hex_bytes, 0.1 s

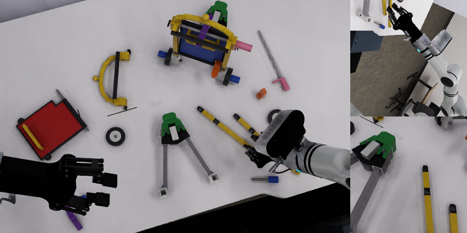R 171 934 187, -38 87 32, 63 -1 78, 22. L -102 610 58, 93 35 -12, 35 -76 55, 37. Camera 978, 0 97 26, 100 0 0

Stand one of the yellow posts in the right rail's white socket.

83E7F9857800800800A9F8008008008008008006B2
